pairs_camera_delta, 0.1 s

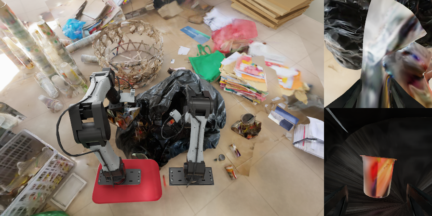R 92 109 1108, -37 12 92, 70 -61 36, 76. L -213 0 869, 17 49 86, 10 86 -51, 36. Camera 1089, 0 -51 -86

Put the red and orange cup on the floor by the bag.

R: position x=-3 y=+7 z=+26 rotation rx=-1.5 ry=+2.6 rz=+3.1 grip=+1 | L: position x=+0 y=+0 z=+0 grip=-7
